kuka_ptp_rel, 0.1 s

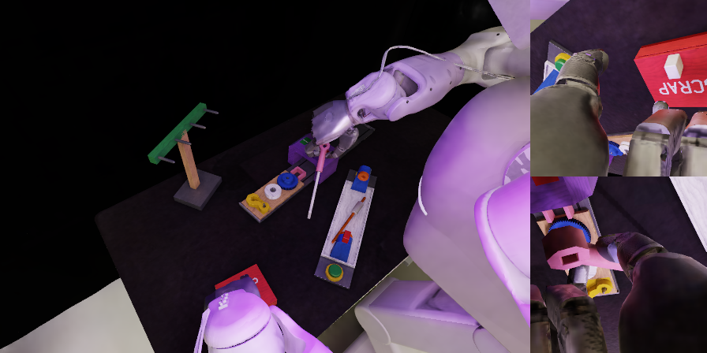R joints 81 -26 -2 102 -114 43 -24, 409 49 140, 15 -16 -98, -83 -55 -4, 13, tips -52 -84 193, -47 -102 193, -28 -77 100, -9 -79 93, 10 -87 83. L joints -65 -51 139 118 -124 24 23, 208 418 122, -15 -19 -97, 98 11 -17, 60, tips -58 62 199, -56 132 200, -23 75 103, -3 77 97, 16 85 87. Camera 59 525 703, 52 -42 -75, -63 -78 -1

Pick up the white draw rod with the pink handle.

R: PTP_REL {A1 -0.06, A2 0.06, A3 0.02, A4 -0.06, A5 -0.11, A6 0.01, A7 -0.03}
R: GRIP(0.0)
L: GRIP(62.1)
